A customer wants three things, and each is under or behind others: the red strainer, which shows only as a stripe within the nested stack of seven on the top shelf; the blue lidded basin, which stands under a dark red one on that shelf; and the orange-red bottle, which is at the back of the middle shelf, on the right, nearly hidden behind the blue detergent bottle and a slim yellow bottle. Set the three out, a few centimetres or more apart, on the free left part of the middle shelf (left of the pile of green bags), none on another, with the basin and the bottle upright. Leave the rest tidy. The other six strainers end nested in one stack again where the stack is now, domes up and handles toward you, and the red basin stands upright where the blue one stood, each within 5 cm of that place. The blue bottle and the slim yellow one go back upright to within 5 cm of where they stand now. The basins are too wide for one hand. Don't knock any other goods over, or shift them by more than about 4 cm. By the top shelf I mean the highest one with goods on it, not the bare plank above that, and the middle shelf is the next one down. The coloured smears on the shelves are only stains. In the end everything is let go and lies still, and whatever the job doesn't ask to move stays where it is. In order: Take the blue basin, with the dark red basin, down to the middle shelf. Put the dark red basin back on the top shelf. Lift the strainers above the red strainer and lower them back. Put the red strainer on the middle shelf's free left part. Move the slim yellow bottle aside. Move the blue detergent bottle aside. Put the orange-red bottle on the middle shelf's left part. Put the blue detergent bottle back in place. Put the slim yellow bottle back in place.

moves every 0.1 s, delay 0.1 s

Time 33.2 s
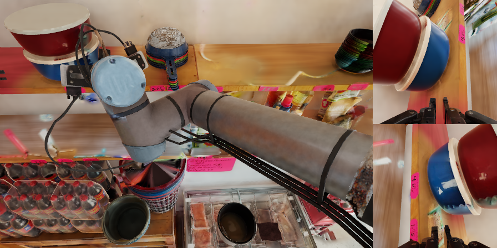C547 R440582371455547576506417555011 L372583369538547579511583445012

hold
hold
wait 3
R500499509 L501500511
R498499518 L501500521
R496498536 L502500541
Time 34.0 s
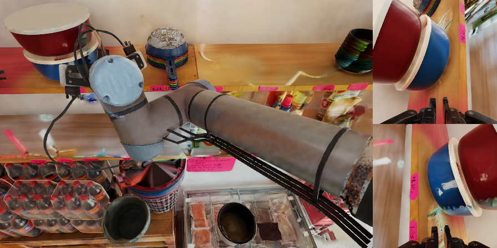C547 R439582373455547576506417555011 L372583371538547580511583445012

R493498551 L502501557
R492497561 L503501568
R491497567 L503501574
R491498560 L505501566
R490498552 L507500556
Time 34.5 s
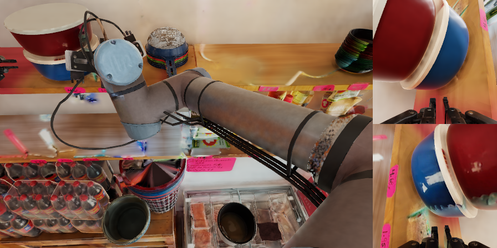C547 R437582388455547576506417555011 L372583388538547580511583445012

R486499536 L513500538
R482500523 L519500524
R480500513 L520500513
R481500507 L520501507
R485500503 L515501503
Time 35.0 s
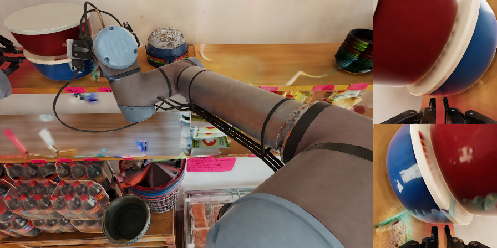C547 R432581397455547576506417555011 L376583398538547580511583445012

R490500501 L511501501
R494493501 L507492500
R495486499 L507485500
R495481498 L507479499
R495476497 L507474500
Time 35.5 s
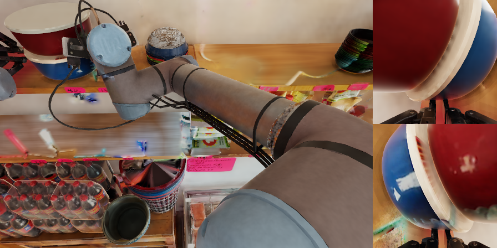C547 R431580398457548576506417555011 L377583398537548580512583445012

R495479496 L507478499
R495483496 L507484499
R495488496 L507489499
R495492496 L507493499
R495494496 L507494500
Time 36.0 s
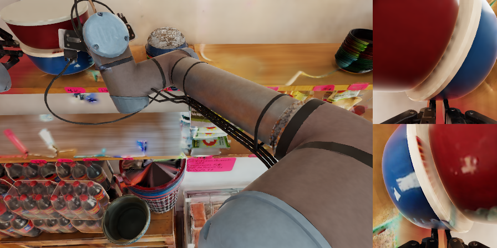C547 R431577398457548576506417555011 L377578398537548580512583445012

R495495496 L507495500
R495495496 L507495500
R495496496 L507496500
R495496496 L507496499
R495496496 L507496499
R495496496 L507496499
R495496496 L507496499
R495496496 L507496499
R495496496 L507496499
R495496496 L507496500
R495496487 L507496491
R495496478 L507496482
R496495460 L508496464
R495496445 L507497449
R496495427 L508497431
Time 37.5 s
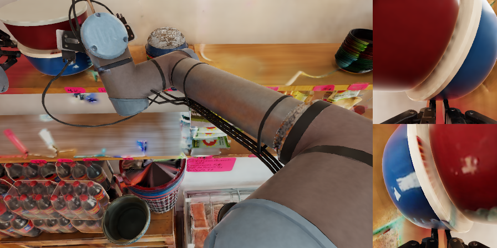C547 R431576393457548576506417555011 L377578393536548580512583445012

R497495414 L509497418
R497496405 L509497408
R497496399 L509497402
R497496397 L509497400
R496496396 L509497399
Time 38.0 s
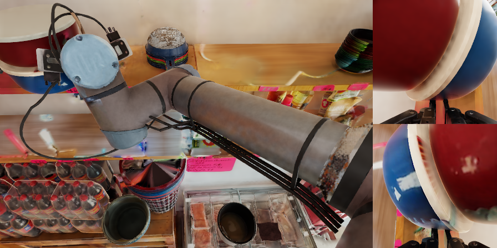C547 R433576365457548576506417555011 L378577365537548580511583445012

R496498403 L509500406
R496500410 L509502413
R496509425 L510511428
R497518438 L510519441
R497534456 L510535458
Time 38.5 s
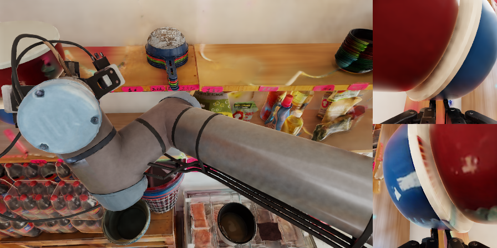C547 R434577342457548577506417555011 L379579342536548580511583445012

R498548469 L511549471
R499567480 L512568482
R500583487 L514582490
R502597492 L515595494
R503604494 L516603497
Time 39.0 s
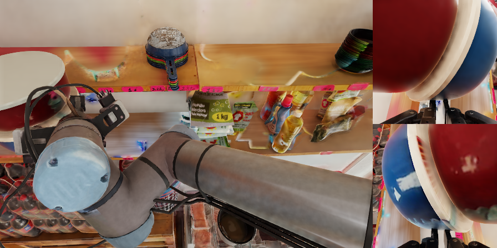C547 R435596335457547577506417555011 L381598336536548580511583445012

R504608495 L517607498
R504610496 L517610498
R504611497 L517610498
R504611497 L517611498
R504607503 L517607503
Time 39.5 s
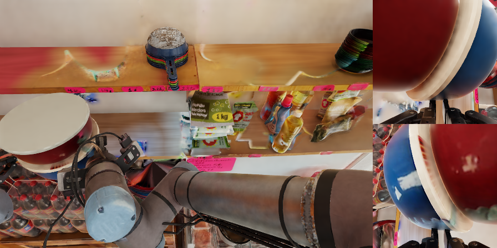C547 R438629335457547577506417555011 L383631336536548580511583445012

R504603509 L516603509
R503591521 L515591521
R501580532 L514580531
R499565548 L512565548
R497552562 L510553561
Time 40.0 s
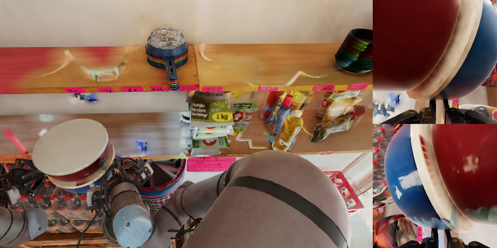C547 R440658341457548576506417555011 L386659342537548580511583445012

R496536576 L508538576
R495524586 L506527586
R493513593 L505516593
R492507597 L504510597
R492503595 L504506596
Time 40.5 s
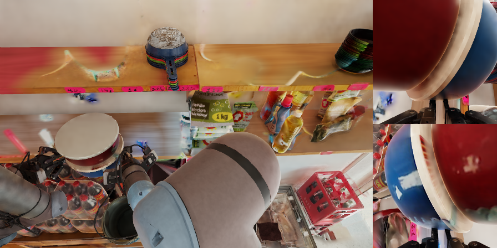C547 R440667366457548576506417555011 L386669366537548580511583445012

R493501593 L504503594
R493501581 L505503582
R494501570 L505503571
R494507552 L506509553
R495513537 L506515539
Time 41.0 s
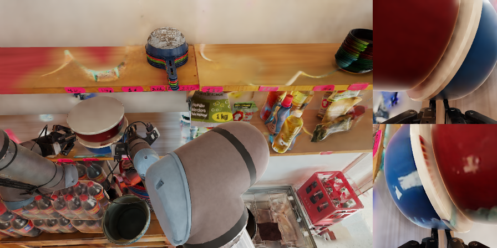C547 R439669392457548576506417555011 L385670393537547580511583445012

R495517523 L506519524
R495518512 L506520514
R495513506 L506516507
R495508502 L506510504
R504503500 L497505501
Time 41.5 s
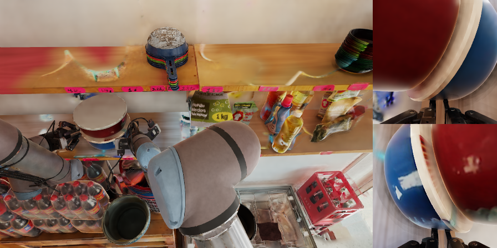C547 R438674397457548576506417555011 L385675397537548580512583445012

R513501499 L489502500
R519496499 L483497499
R523492500 L477493499
R520477502 L480480499
R514465501 L487467499
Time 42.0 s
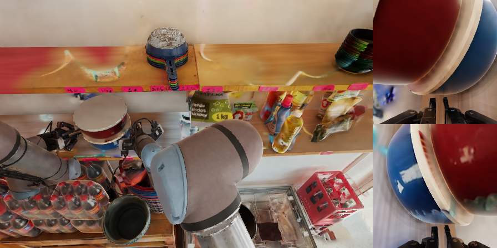C547 R443673397455547576506417555011 L381674397538547579511583445012

R508451501 L492451500
R505441500 L496441500
R502444500 L498444499
R502450500 L500451498
R501465500 L500465498
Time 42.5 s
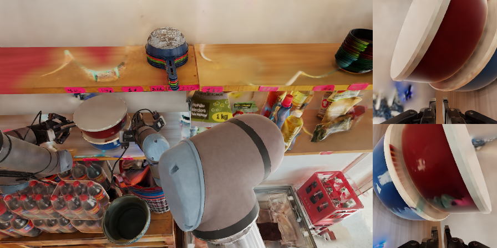C547 R444659397455547576506417555011 L379660398538547580511583445012

R501478500 L500478498
R501487500 L500488499
R501493500 L500494499
R501496500 L500497499
L500498499
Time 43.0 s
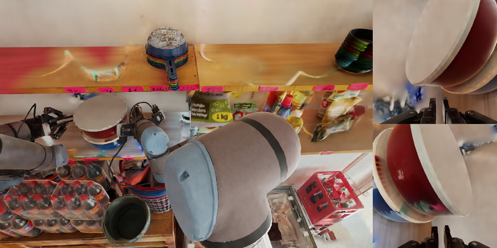C547 R444653397455547576506417555011 L379655398538547580511583445012

hold
R500502501
R500502501
R500502500
R500502500
R499502500
R499502500
hold
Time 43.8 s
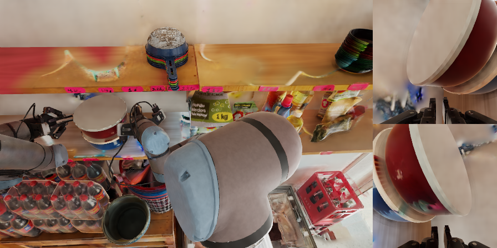C547 R444653397455547576506417555011 L379655397538547580511583445012

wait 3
R494499499 L507501500
R489498499 L513501499
R485498499 L518500499
R482498499 L522500499
R483499499 L521498499
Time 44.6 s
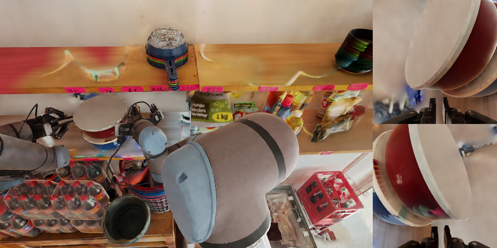C547 R442653397455547576506417555011 L382656397538547579511583445012

R484500499 L519497499
R488500499 L514498500
R492500500 L509498500
R495494499 L506491500
R495487498 L506485500
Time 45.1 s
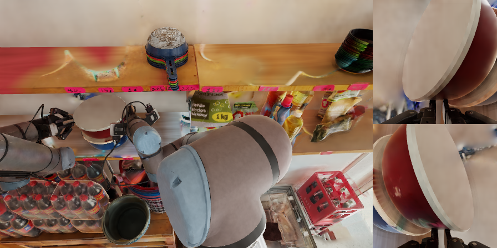C547 R439653397456547576506417555011 L385656397537548580512583445012

R495483497 L506480500
R495478497 L506478500
R495480497 L506482500
R495485497 L506486500
R495489497 L506491500
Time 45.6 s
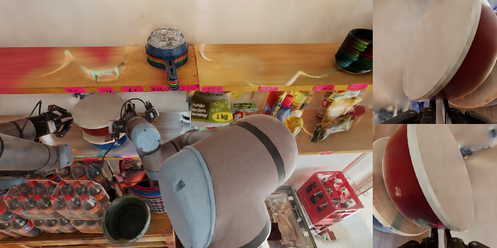C547 R439649397456548576506417555011 L385651397537548580512583445012

R495493497 L506494500
R495494497 L506495500
R495495497 L506496500
R495495497 L506496500
R495496497 L506496500
R495496497 L506497500
R495496497 L506497500
R495496497 L506497500
R495496497 L506497500
R495496497 L506497500
R495496497 L506497500
R495496488 L506497491
R496495479 L506497482
R496495460 L507496464
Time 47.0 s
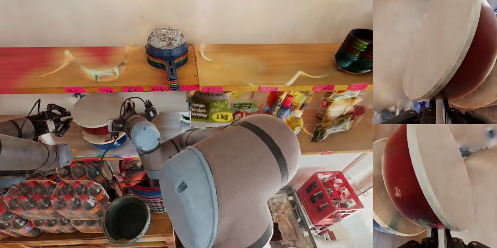C547 R439648397457548577506417555011 L385650396537548580512583445012

R496495443 L507495447
R497495425 L508495429
R497495411 L508495415
R497495401 L508494405
R497494396 L508494399
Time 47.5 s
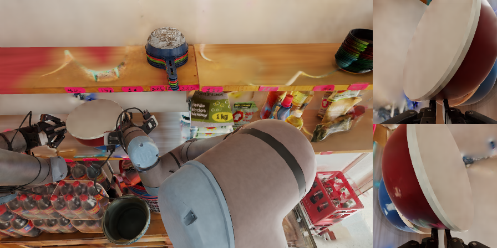C547 R440648375457548576506417555011 L386650374537548580512583445012

R497487396 L508487399
R496481397 L507481400
R494468407 L506469410
R492457417 L504458420
R490441432 L502442435
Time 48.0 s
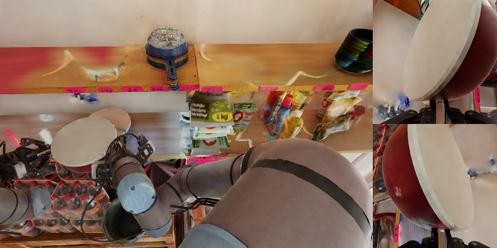C547 R441643348456547577506417555011 L387645348537548580512583445012

R488427445 L500428447
R485411461 L497412463
R483399473 L496400475
R482389484 L494391485
R481384489 L494385491
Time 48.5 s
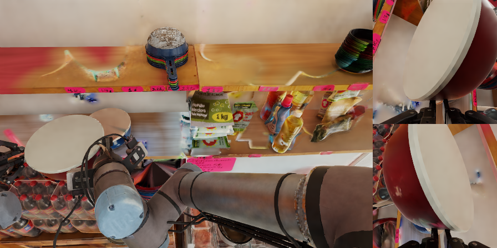C547 R439619336456548576506417555011 L385622336537548580512583445012

R481384493 L494385494
R481385494 L494385495
R482397498 L495397500
R483409502 L496408504
R484428514 L498428515
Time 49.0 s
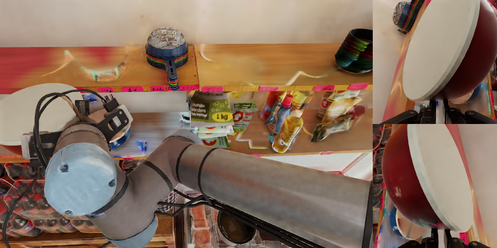C547 R435585336456547577506417555011 L381587336537548580512583445012

R486444524 L499443526
R488463542 L501462544
R489478558 L502476561
R489490575 L502487577
R489497587 L502494589
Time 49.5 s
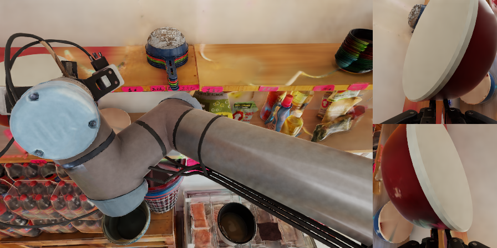C547 R433574348456547577507417555011 L379577347537548580512583445012

R490501594 L503497597
R491503599 L504500602
R491504599 L504501602
R491504598 L504501600
R492505586 L505502589
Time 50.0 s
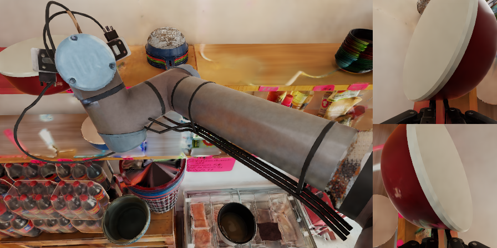C547 R432574377457547577507417555011 L378577376537548580512583445012

R493506574 L505502578
R494512555 L506508559
R494518540 L506514543
R494521524 L506517527
R495521513 L506518516
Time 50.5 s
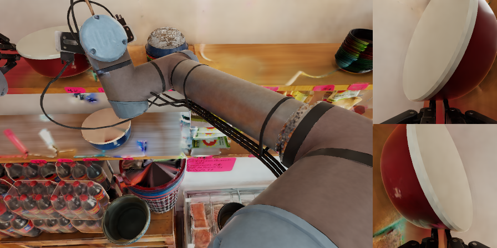C547 R431578397457547577506417555011 L377581396537548580512583445012

R495516505 L507513509
R495510501 L507508505
R501507498 L501505502
R507504497 L495502501
R512503497 L491500500
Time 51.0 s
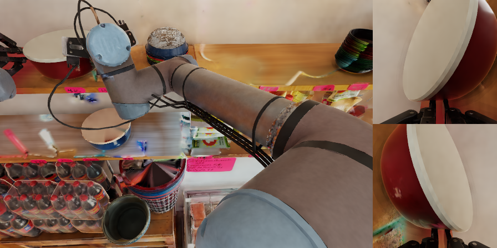C547 R431581398456547576506417555011 L377584398537548580512583445012

R516500498 L486498499
R515499500 L486499499
R511499500 L490499499
R507498500 L495499500
R504498500 L497499500
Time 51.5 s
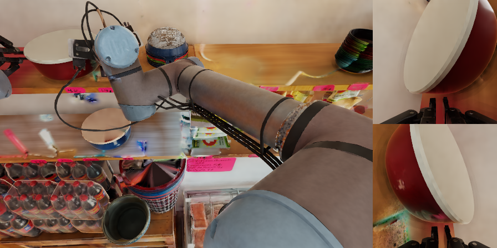C547 R434582398455547576506417555011 L374584398538547580511583445012

R503498500
hold
hold
hold
hold
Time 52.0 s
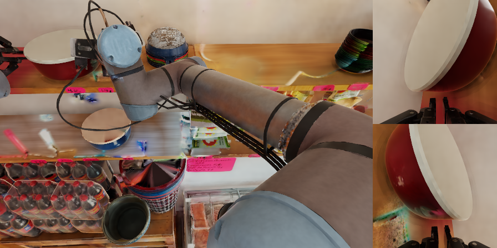C547 R435581398455547576506417555011 L373584398538547579511583445012

hold
R504496495 L497493494
R510492489 L494485487
R522483478 L490471475500501501500
R533476469500499498500 L487458465501502503500
R544474464501496493540 L496455460500505510540
R551474462502492487540 L507456458500508516540
R555482467504485476540 L531465463500514528540
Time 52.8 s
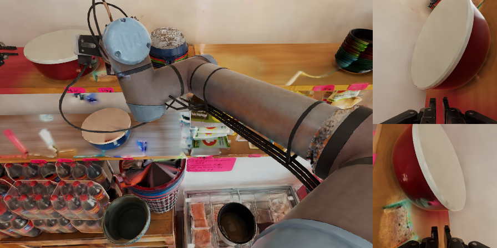C547 R444575390455548576503416555011 L371574390538549578506583445012

R556489472506479467540 L550475468500519539540
R555496478507474458540 L569484473500525549540
R555500482508470453540 L579490475500528555540
R554503484508468449538 L585494476499530559536
R554504485508466447536 L587495477499531561536
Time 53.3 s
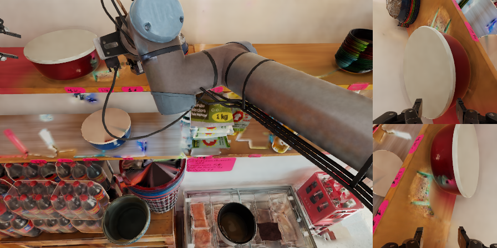C547 R462572383460561568452423541060 L391568381526567569451571449072

R554504485508466446532 L588495477499531562524
R555503486508465445521 L588495477499531562508
R555503486508466446507 L583495479499529559500
R555503487508466446500 L579494480500528555500
R552502488507468451500 L565494483500523545500
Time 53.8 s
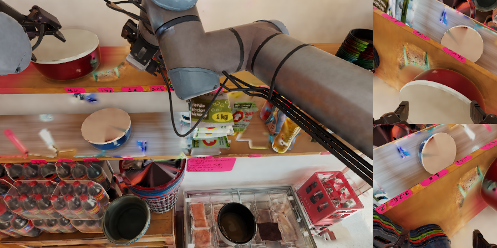C547 R478574379475574563408461510087 L417567376501578563407525471088

R549502489507471455500 L553495487500518535500
R540501491505477464500 L535496491500512523500
R532502492504482471500 L522498494500507514500
R521502495502488481500 L512499496500504507500
R513502497501493488500 L506499498500502504500
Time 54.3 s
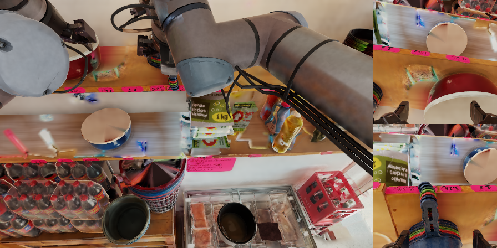C547 R489574377487576563401495487087 L428566373490577563401501483088

R507501498501496494500 L502500499
R504501499500498497500
R502501499
hold
hold
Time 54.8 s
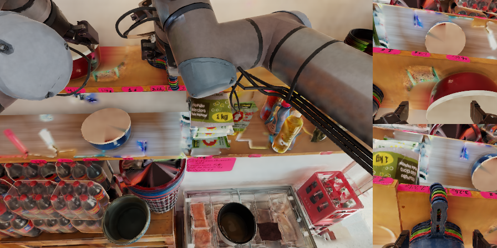C547 R490574376489576563401500483087 L428565373489577563401499484088

hold
hold
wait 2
R499505509500501500463
R498511517500501500463
R496519530500501500463
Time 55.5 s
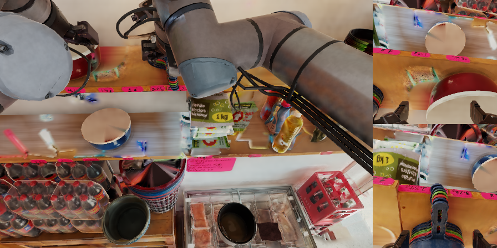C547 R490575378489577563401500483083 L428566373489577563401500484088

R495524540
R495525541501500500470
R495524538501500500486
R496517528
R497511519
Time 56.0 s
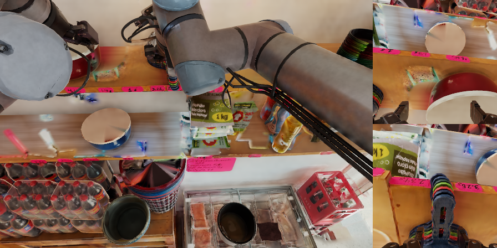C547 R489582388490577564401500484050 L428566373489577563401500484088

R498506511500500500460
R499503506500500500460
R499501503500500500460
R499500502
R499500501500499500460
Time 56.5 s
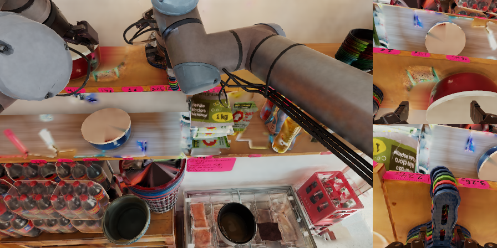C547 R489583390490577564401500484026 L428566373489577563401500484088

R500499500500499500472
R500499499500500500475
R500499499500500500475
R500499499500500500475
R500490499
R500482499
R500468499
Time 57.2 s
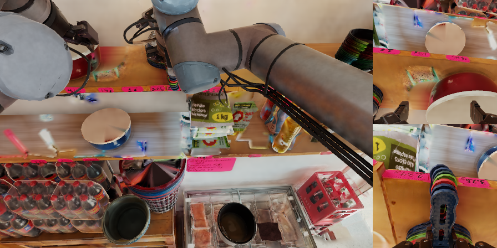C547 R488582390490577563401500483025 L428566373489577563401500484088

R500457499
R503451499 L510501500
R505447499 L519502501
R516454500 L538504503
R525461500 L554506504
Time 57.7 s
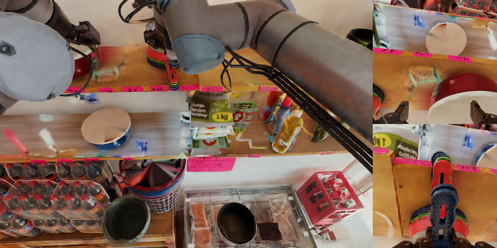C547 R490568390490577563401500483025 L432566373489577563401500484088

R544473501 L570508506
R559482501 L582510507
R574489502 L590511507
R584495501 L594512507
R591498501 L597512507
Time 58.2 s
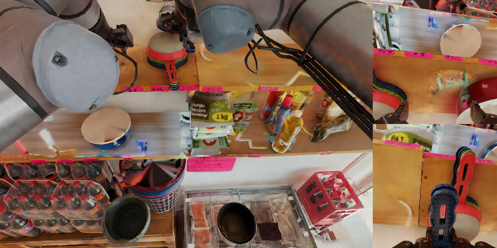C547 R505562391490577564401500483025 L453569376489577563401500484088

R594499501 L597512507
R590499501 L592511507
R585499501 L587511506
R569500501 L571509505
R555500500 L557507504
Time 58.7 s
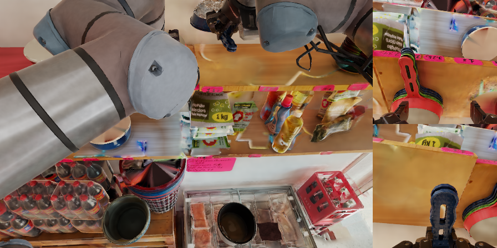C547 R532562392490576564401500483025 L481572378489577563401500484088

R537501500 L538505503
R523501500 L523503502
R512501500 L512502501
R506501500 L506501500
R503501499 L503500500
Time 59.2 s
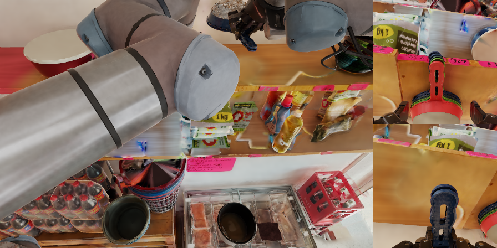C547 R541561392490576564401500483025 L490573379489577563401500484088

hold
hold
hold
hold
hold
L498507508500500500462
